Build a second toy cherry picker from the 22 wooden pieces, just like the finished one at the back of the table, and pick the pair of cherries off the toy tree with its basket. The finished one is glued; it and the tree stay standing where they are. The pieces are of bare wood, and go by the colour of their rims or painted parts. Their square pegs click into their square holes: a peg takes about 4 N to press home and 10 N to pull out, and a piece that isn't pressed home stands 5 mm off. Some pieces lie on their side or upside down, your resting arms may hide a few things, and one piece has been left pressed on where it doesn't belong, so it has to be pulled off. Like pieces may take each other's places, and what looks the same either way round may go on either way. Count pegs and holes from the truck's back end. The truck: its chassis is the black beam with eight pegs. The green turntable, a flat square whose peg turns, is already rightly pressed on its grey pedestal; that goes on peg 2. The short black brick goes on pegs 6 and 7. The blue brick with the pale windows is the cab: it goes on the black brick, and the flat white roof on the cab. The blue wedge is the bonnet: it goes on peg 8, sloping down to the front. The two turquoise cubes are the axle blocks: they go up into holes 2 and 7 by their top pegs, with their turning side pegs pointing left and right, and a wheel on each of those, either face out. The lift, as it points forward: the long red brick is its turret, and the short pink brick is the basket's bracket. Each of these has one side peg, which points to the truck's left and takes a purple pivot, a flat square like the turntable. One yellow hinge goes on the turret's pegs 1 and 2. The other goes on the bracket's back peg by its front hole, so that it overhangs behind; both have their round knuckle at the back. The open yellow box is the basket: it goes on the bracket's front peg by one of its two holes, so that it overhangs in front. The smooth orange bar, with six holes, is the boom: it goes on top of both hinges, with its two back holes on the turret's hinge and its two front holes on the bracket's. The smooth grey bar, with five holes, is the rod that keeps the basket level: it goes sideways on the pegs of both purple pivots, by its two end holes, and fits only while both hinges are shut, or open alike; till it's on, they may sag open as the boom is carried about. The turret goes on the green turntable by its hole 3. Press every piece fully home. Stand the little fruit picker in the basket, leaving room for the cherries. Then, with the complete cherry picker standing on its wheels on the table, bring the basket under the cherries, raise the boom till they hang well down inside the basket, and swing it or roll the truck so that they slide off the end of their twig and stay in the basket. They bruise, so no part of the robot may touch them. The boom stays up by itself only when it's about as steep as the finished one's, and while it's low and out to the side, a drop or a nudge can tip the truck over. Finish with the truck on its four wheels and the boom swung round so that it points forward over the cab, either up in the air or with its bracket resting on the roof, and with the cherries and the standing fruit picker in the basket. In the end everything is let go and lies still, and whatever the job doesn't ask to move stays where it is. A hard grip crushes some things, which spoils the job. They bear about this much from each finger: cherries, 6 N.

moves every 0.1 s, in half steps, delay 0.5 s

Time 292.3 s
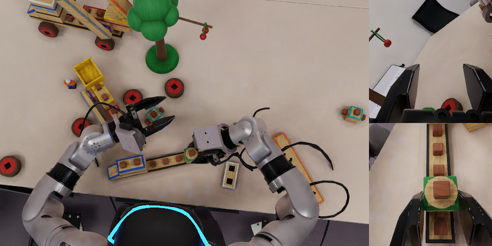C575 R503723291428566479476504597031e555683260 L492693313591500542530571436048e426694258

R504498500
hold
R500498500498502502518
R500498500498502502518
R500498500500502500516
R498496504
R496496504
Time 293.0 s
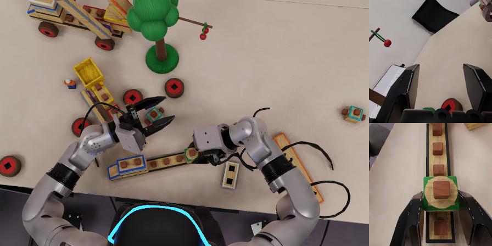C575 R503723291428566480477504597031e556683260 L492693313591500542530571436048e426694258

R496496502
R496496502
R498486502
R500476504
R502454504
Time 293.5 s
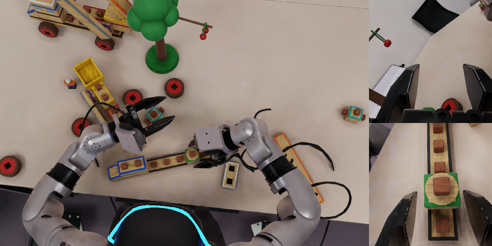C575 R504723290429567479477506597048e556683259 L492693313591500542530571436048e426694258

R500436502
R500440500
R498454498
R523486490495510515536e524486476
R549510483494522525536e537496446
R543514486494520523524
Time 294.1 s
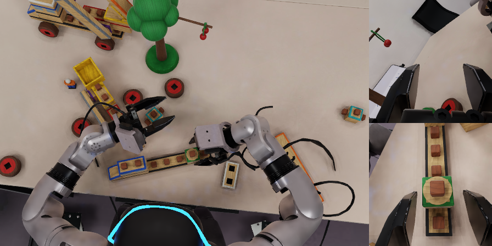C575 R504717292429568481478504597048e558681259 L492693313591500542530571436048e426694258

R541506484498520520506
R553500485502526520500
R557504482502526518500
R553496483506524516500
R558496482505526512500
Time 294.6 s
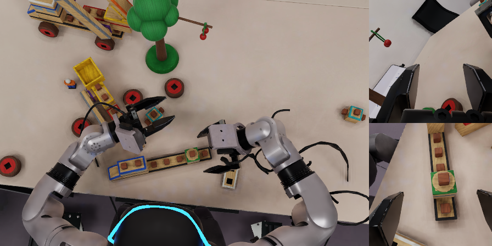C575 R511715289422561485486506599083e562677254 L492693313591500542530571436048e426694258

R564498477505526510500
R547496485507520509500
R533506491507516505500
R523516492504514502500
R519522490502514500500
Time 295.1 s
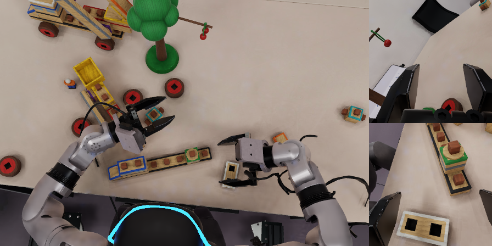C575 R523717284416554500504506600084e567677243 L492693313591500542530571436048e426694258

R517522490502512500500
R515520492502508500500
R513518493500506498500
R513520491500506498500
R513520489498508498500
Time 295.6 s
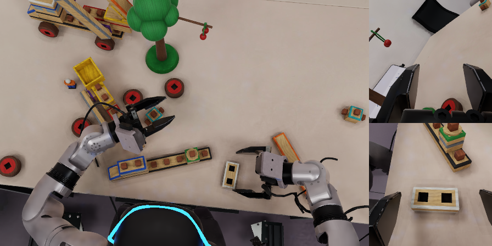C575 R529719281414550512515502599084e569675235 L492693313591500542530571436048e426694258

R513520489498508498500
R509514493
R507510493
R505508493
R505508493
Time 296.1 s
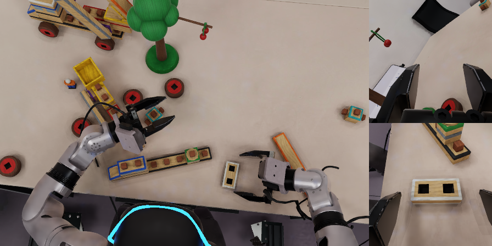C575 R531722280415549517520501598084e569676233 L492693313591500542530571436048e426694258

R506506495
R505506493
R504506496
R504504496
R504502498
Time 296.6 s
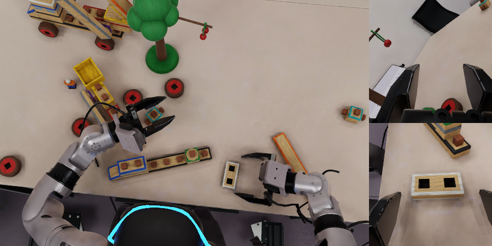C575 R532723280415549519522500598084e569676232 L492693313591500542530571436048e426694258

hold
hold
hold
R492506501
R484512504500498498500
R476514504
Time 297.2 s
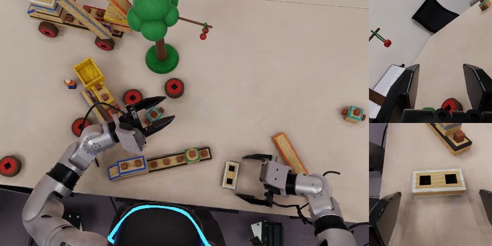C575 R532724279415550519522501597084e569676232 L492693313591500542530571436048e426694258

R474512505
R478510504
R482506506
R482504506
R482504506
R482504504
R486502503
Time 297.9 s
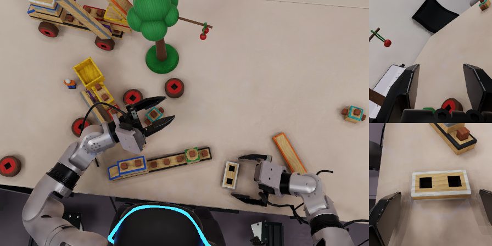C575 R529727279416551518522502598084e568678233 L492693313591500542530571436048e426694258

R488502503
R490500503502498502460
R492500503502498502460
R494498503500498502460
R496498502500498502460
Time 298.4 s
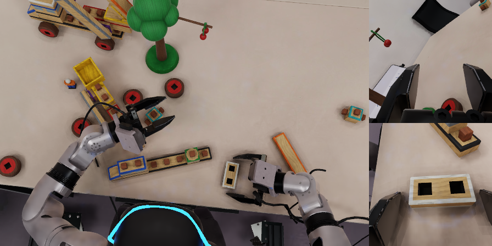C575 R527728280416551518522502597084e568679233 L492693313591500542530571436048e426694258

R496498502500498500460
R496500500500500500460
hold
hold
hold
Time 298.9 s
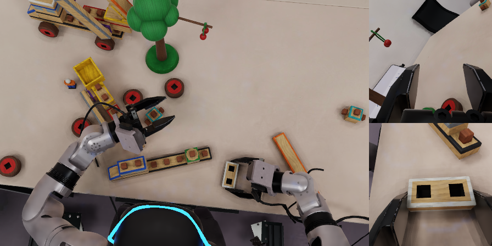C575 R526728280416551518522501598063e568680234 L492693313591500542530571436048e426694258

hold
R492454503508492497490 L494454499487504493500
R484408504516484494490 L489408495475508488500
R475386509525474493490 L487370493466512481500
R461388514530470497490 L491364491462512480500
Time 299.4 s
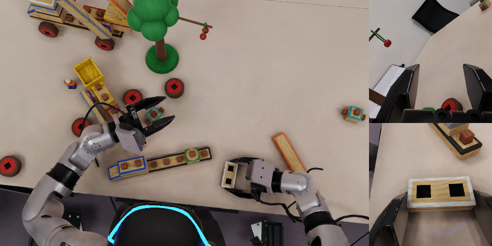C575 R526728280416551518521501598063e568678234 L492693313591500542530571436048e425692258

R459396514532468495490 L489386491460512480500
R463400512531468493490 L485408491458512480500
R465406510529470493490 L485446493458512480500
R467410509529470493490 L483470496460512480500
R477434506521478494490 L488488497470508485500
R477434506519480494490 L484490500473508487500
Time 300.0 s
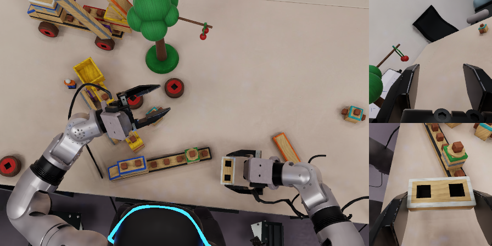C575 R522709281417555511502484599063e570668235 L489670313593499536531552421048e422684261

R477430506521478494490 L484494500471508487500
R481438508520480496490 L484496502475506488500
R481448506519478494490 L484496500473506487500
R481452508523476492490 L482496498466508485500
R479462512531472489490 L482496498460510482500
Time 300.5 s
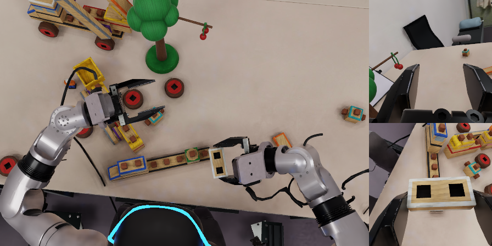C575 R516693283420559505480466592063e570662239 L487663311596496528528525407048e420680262

R485482514533474487490 L480496498458512480500
R487494513535472484490 L479496496460512480500
R487500513535472484490 L479496496460512480500
R487500513535472484490 L479496496460512480500
R487500513535472484490 L479498496458512480500
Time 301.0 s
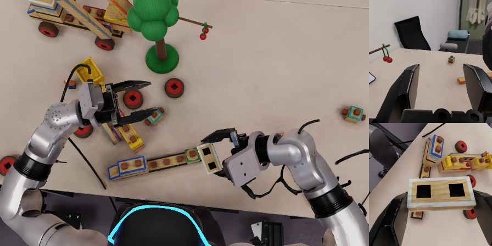C575 R510681284422563499460451578063e568662245 L484663310597492523523500403048e420680261

R485498514535472484490 L479510496458510482500
R485498514535472484490e486490525 L479522496458512482500
R485500514535472486490e488484523 L479540496460512480500
R485500514535472486490 L481554496460512480500
R483502512533470487490 L508556501462510482500e522546500
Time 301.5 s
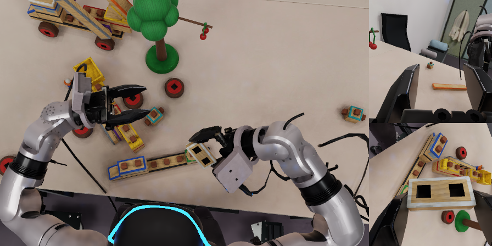C575 R507681286430571500439440552063e566664252 L481663309597484518512467406048e419680260

R483498514535470486490 L531546505464510484500e533550511
R485498516535472484490 L529528505477506492500
R488498517537474484490e486480520 L509514505490502501500
R490498521536476482490e486476518
R492500523536476482490 L498498504
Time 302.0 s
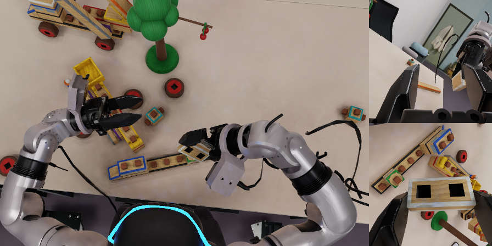C575 R503681288437578504424438520063e563662258 L478672308596475515497440420048e420684259

R488500523536476482490
R490498525538476482490 Le508510501
R490494525538476482490 Le508512499
R490494525538476482490e485484514
R488492525539478484490e485484514
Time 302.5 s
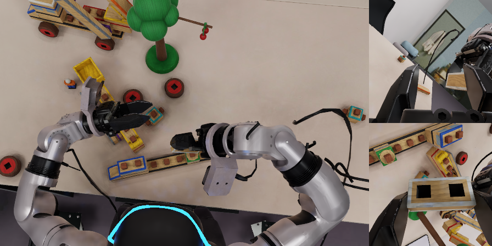C575 R500682291446583513416447488063e560660262 L482676308595474515493432427048e424689260

R491496527538478482490
R488498525536476482490
R488494525538476482490
R490490525541476484490
R488488525543476484490
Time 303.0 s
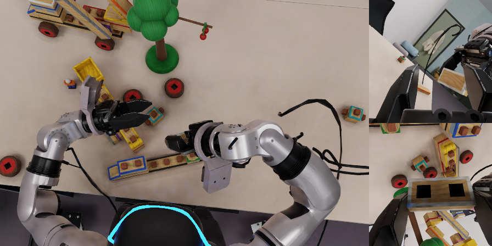C575 R498682295453584527415466459063e556659266 L481676308595474514492433426048e425690260

R486486525542476482490
R486488525542478482490
R486484525542482482490 Le506510499
R486482525545484483490 Le508510499
R486484525545484483490
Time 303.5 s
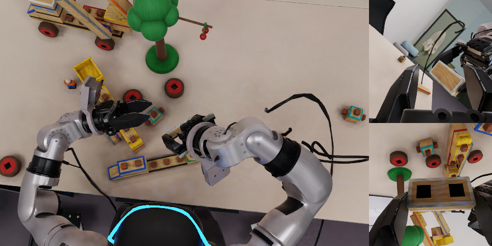C575 R496682300458581541422491438063e553659269 L481676308595474515493433427048e425690260

R485482528547484483490
R485482528545484483490
R485482528545486483490
R488482525543488486490
R490482523539490486490e496500502
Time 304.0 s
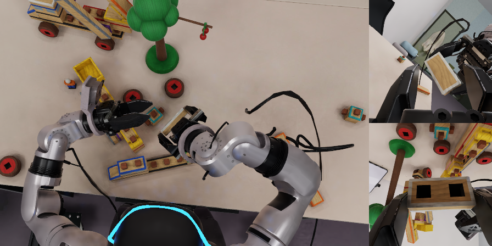C575 R493681304461572558433521429063e549661272 L481676308595473515493433427048e426691260

R492482519533492489490e504490498
R492484519531492489490
R486488518531490491490
R488486519531490491490
R493486515521494494490e504490498
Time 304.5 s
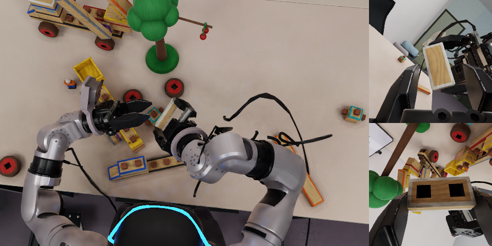C575 R490679309460558572446548431063e545665274 L481676308595474515493432427048e426691260

R497484510514500497490e508480497
R499490506
R492494503
R496494502
R496492502
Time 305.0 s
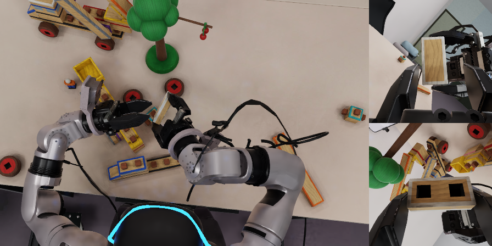C575 R488678311459546579455565439063e545666274 L481676308595474515493433427048e426691260

R496494502
R498494502
hold
hold
hold
